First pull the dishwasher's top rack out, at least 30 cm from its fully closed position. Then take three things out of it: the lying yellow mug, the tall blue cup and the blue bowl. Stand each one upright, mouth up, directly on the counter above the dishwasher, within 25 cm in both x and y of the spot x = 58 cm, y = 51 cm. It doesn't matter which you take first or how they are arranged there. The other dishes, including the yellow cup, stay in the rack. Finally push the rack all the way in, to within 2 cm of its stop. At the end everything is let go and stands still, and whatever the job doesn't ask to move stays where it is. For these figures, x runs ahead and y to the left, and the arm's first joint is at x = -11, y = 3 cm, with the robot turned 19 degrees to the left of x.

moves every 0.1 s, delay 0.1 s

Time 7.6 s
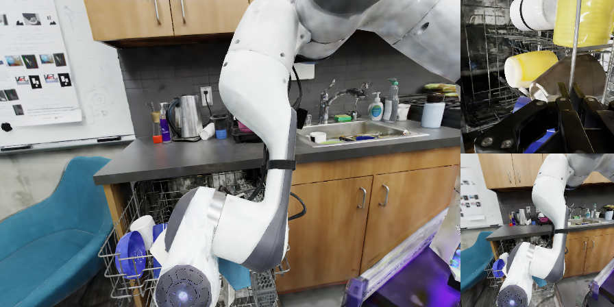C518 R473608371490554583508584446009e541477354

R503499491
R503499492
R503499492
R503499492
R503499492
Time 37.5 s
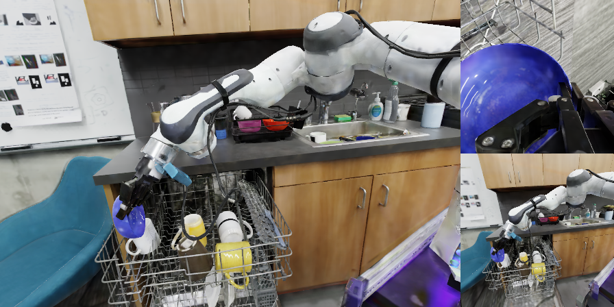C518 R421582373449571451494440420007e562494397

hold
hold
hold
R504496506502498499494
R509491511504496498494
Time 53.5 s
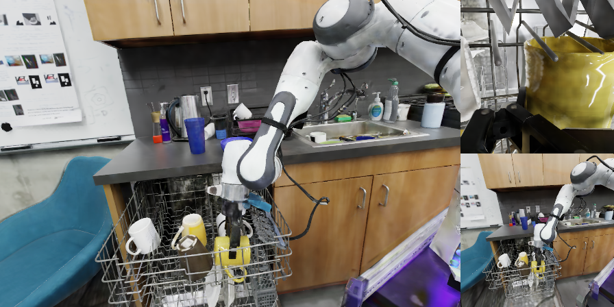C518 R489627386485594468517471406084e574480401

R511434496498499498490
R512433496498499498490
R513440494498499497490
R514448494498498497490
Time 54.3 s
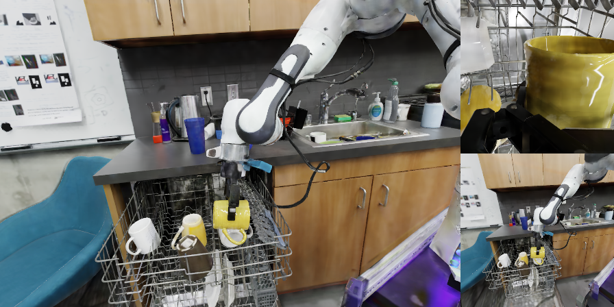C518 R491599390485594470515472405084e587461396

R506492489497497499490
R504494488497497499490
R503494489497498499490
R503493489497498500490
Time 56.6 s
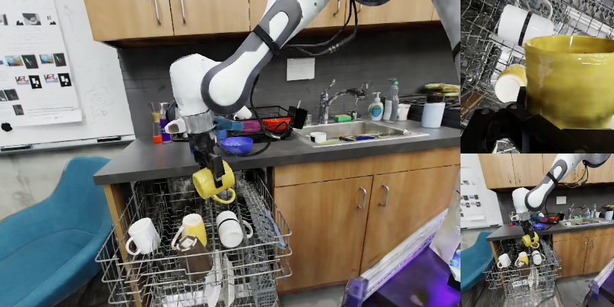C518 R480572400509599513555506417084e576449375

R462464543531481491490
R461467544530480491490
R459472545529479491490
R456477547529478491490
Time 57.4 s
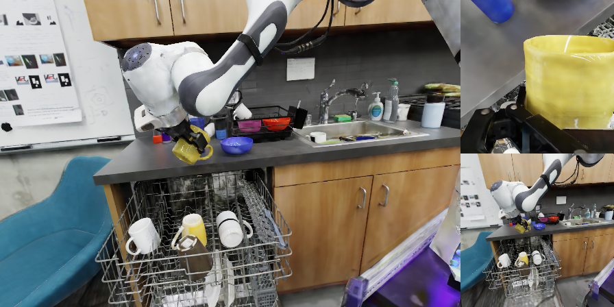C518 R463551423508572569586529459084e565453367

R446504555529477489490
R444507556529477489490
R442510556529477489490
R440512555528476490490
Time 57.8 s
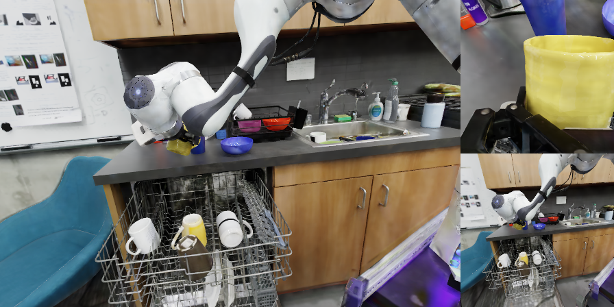C518 R452549439498549587595527487084e558460369

R438514553528475490490
R438515551527475490490
R441516546525476490490
R443516540523477490490
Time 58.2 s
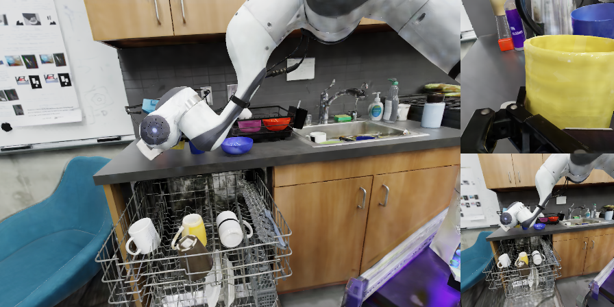C518 R441548456483525595598517513084e552471372

R448523531520480491490
R452530525517482492490e475564502
R459541514513486494490
R464549505509488496490
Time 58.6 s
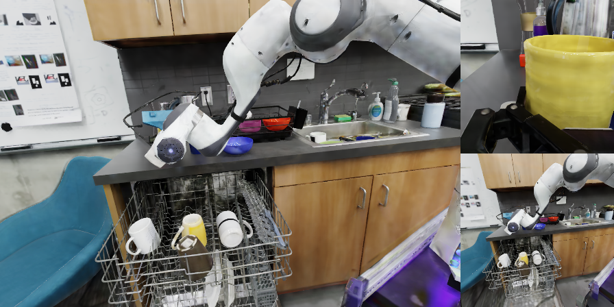C518 R433551468471510595596505529084e547482375

R469547496506490498490
R473542493504491499490
R476533493503492500490
R479526493503493500490
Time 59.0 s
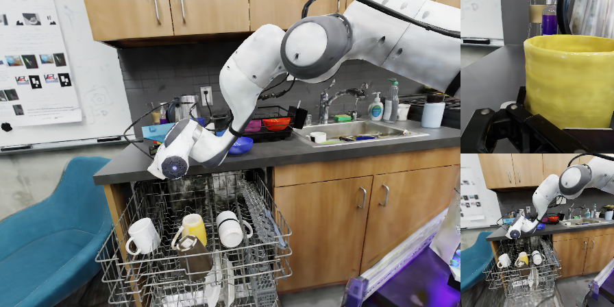C518 R430560470468507595595500532084e544492375

R480520493503493501490
R481517492502493500490
R482516492502493500490
R483516492502493500490
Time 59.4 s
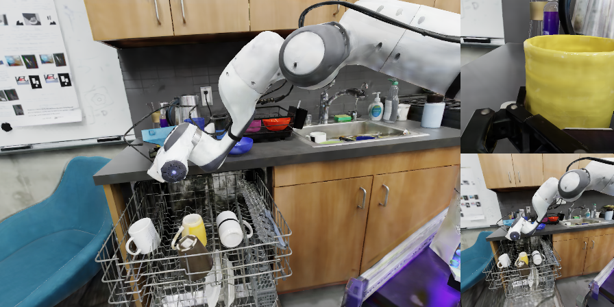C518 R429562470468506595595501532084e543495375

R483516492502493500490
R484517491502493500490
R486516493502494500490
R490511495501496501490
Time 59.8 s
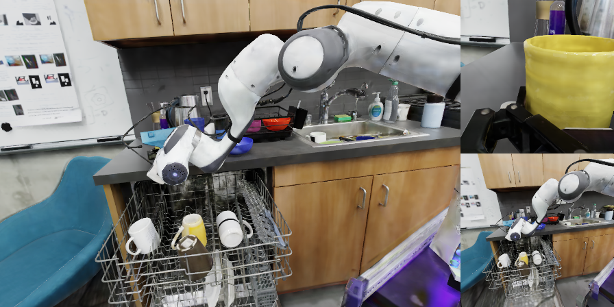C518 R427564469465505593594500535084e543497374

R494505499
R498503500
R501503501
R502503500
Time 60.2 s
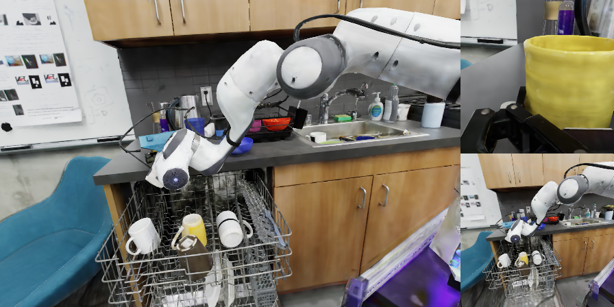C518 R424565468462503593593500538084e542500374

R503503500
R503503500
R503503500
R503503500
R503503500
R503504500
R503503500
R503503500499500499514
R503503500499500499505
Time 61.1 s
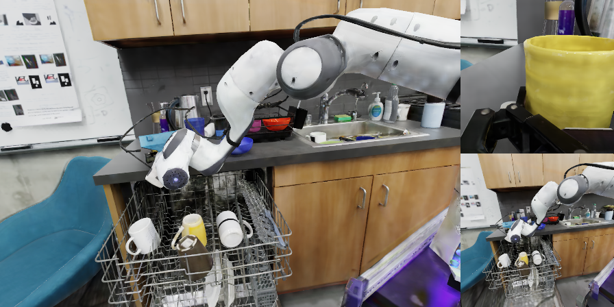C518 R424565468462503592593500538084e542500374

R503503500499500499505
R503502500
R500497500
R499495499
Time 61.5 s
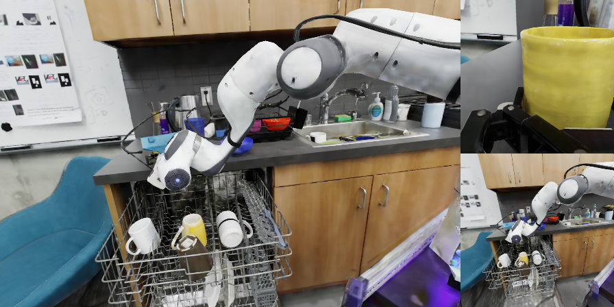C518 R425567468462505592592500538088e542500374

R499494499
R499494499
R499495499
R499496499
R503497490
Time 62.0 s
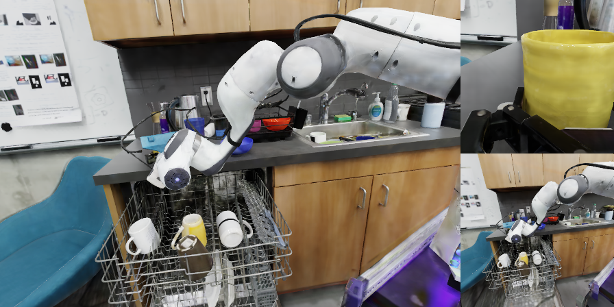C518 R425566468462505592592501538088e542500374

R507498482
R516498465
R523496452
R533498435501503501500
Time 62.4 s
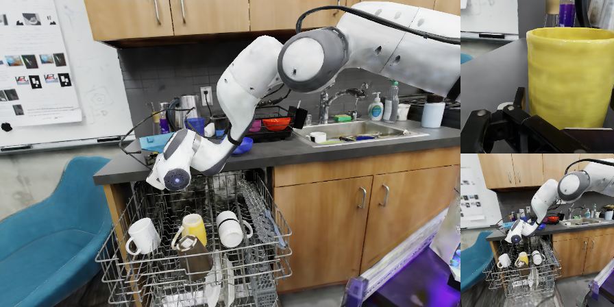C518 R426567464462506592592500538088e542496372

R542499425500504501500
R551502420499506500500
R557503419499508500500
R560503421499508500500
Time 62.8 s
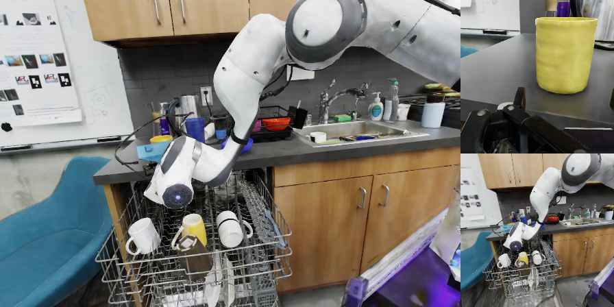C518 R433569442464507593593500536088e542484364

R561502423499508500500
R560502425499508500500
R559502427499509500500
R557501427500509500500
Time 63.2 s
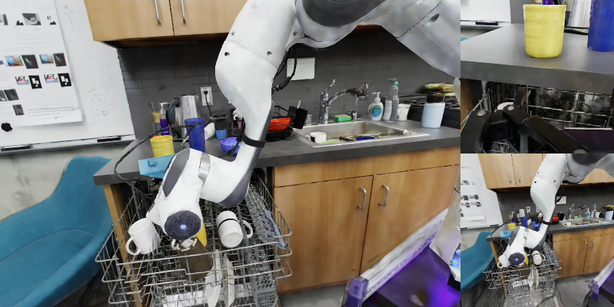C518 R447572417470510595595500531088e543474355

R556502428500509501500
R554502428500508501500
R553503428500508501500
R552504429500509501500e501494463
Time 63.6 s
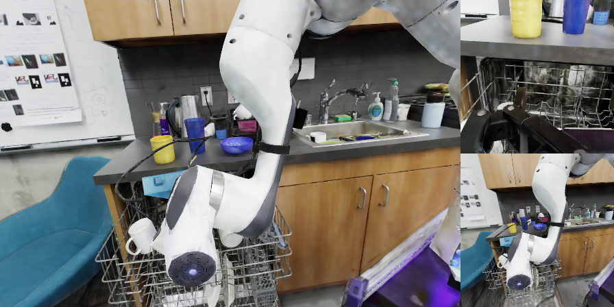C518 R461575392476512596597499524088e544469346

R551505430500509501500e499499463
R548514432501509501500
R546522434501509501500
R539538446501508501500
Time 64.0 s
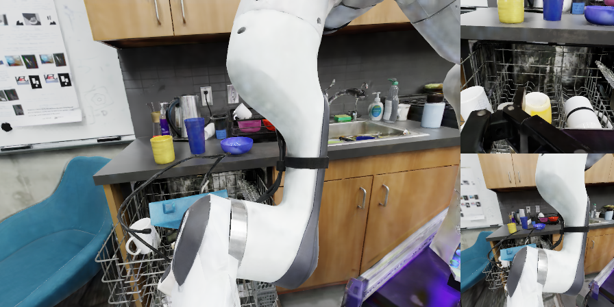C518 R475578369482515597598499519088e544469335

R533552457501508501500
R523559475502507501500
R514561487503507501500
R507553497503507502500
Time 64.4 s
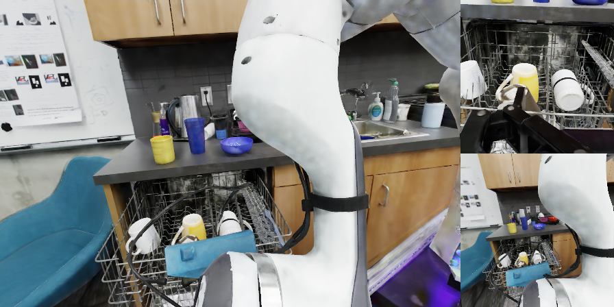C518 R485591354483517597599499517088e540476328

R503544502503507502500
R499535506504506502500
R497530507504505502500
R495530518504504502500
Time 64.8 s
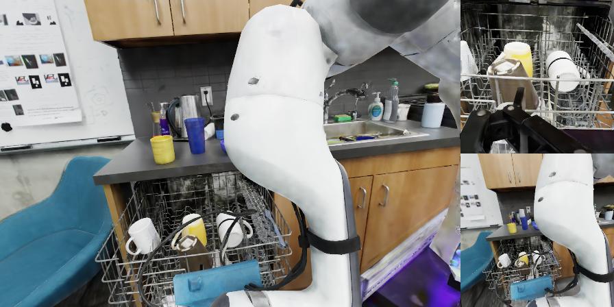C518 R487603353487518597599498514088e536487328

R493532528504503503500
R492528537504502503500
R491524542503501502500
R492518538502501502500
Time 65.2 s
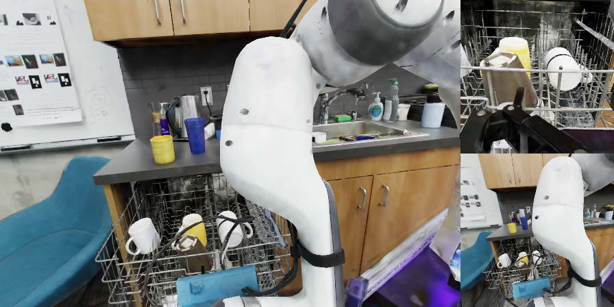C518 R486610360488515598599498512088e535493329

R493513532
R494510521
R495508512
R496508506
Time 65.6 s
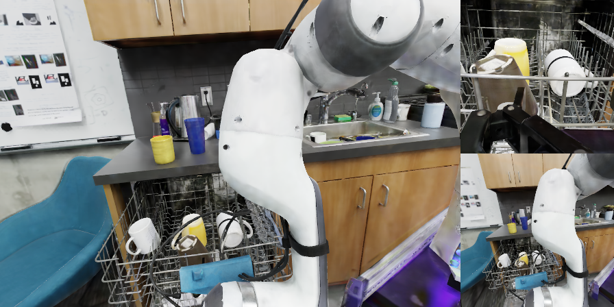C518 R485612368489515598599498512088e534494332

R496508505
R496507505
R496507505
R497507504
R497506503
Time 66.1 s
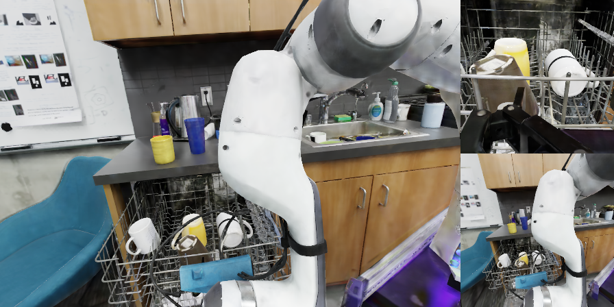C518 R485612369489515598599499511088e534495332

R498504501
R498501499
R499499498
R499498498
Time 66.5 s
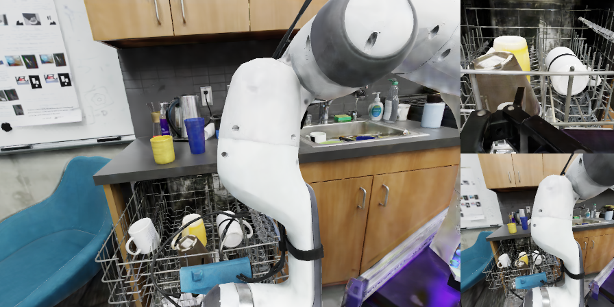C518 R484614370489514598599500511088e534497332

R500498499
R501498500
R502498501
R502498501
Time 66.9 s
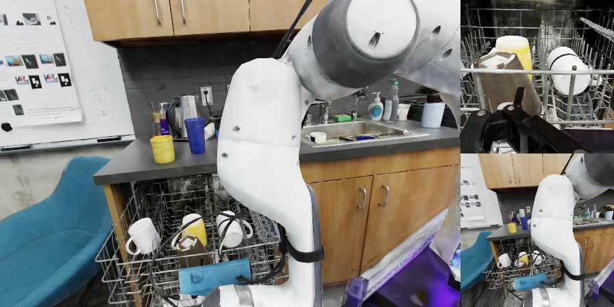C518 R484614369489514598599500511088e534497332

R502498501
R502498501
R502498500
R502498500500501500460
R502498500500501500460
R502498500500501500460
R502498500500501500460
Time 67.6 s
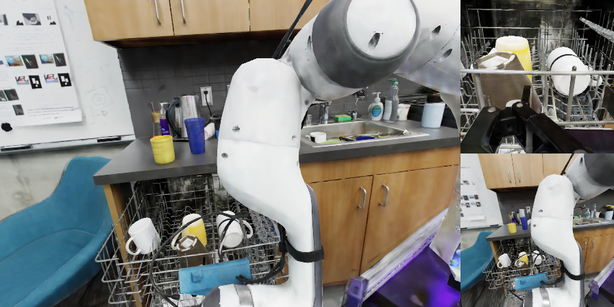C518 R484614370489514598599500511071e534497332

R502498500500501500460
R502498500500501500460
R502498500500501500460
R501498500500501500461
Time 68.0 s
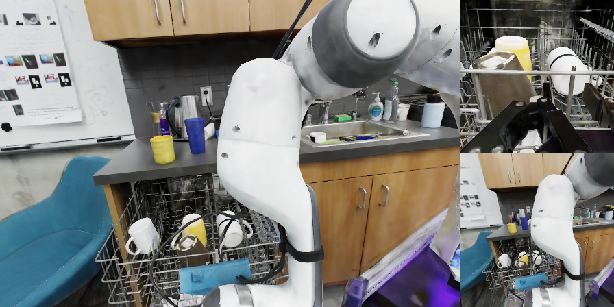C518 R484614370489514598599500511035e534497332

R501498500500500500471
R500498500500500500480
R500499500500500500489
R499499500500499500494
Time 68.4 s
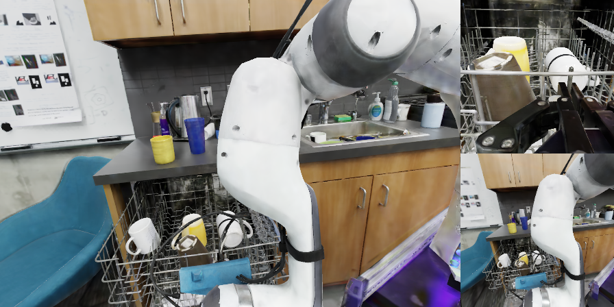C518 R485614370490514598599500510007e534497332

R499499500500499500494
R499499500500499500494
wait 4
R498499505
R498499511
R496499522
R495499533
R493499550
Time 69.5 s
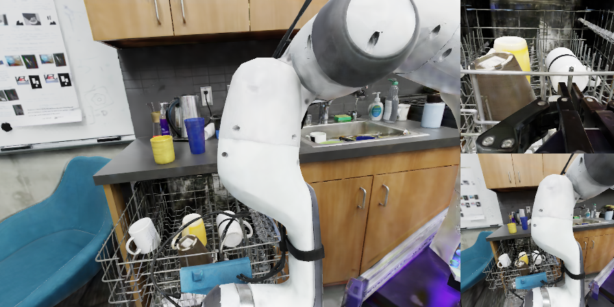C518 R484614371489514598599500511007e534497333

R492499562
R490499575
R489499583
R489499587
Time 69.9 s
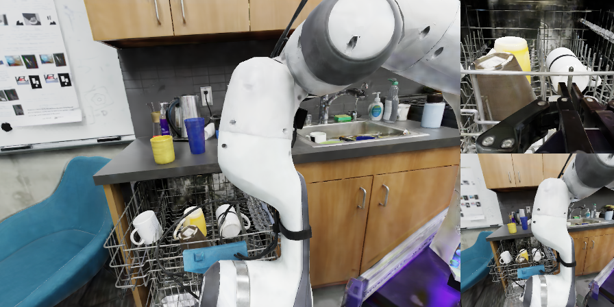C518 R483614385489514598599500511007e534495339

R489499588
R489500587
R489500586
R489500585
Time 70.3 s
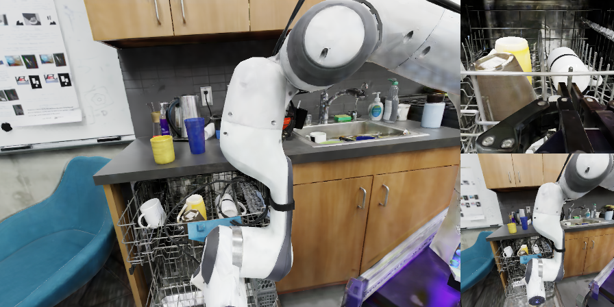C518 R480614408488514598599502512007e535494349

R489500585
R489500586
R488500588502502498494
R488500588503502498494
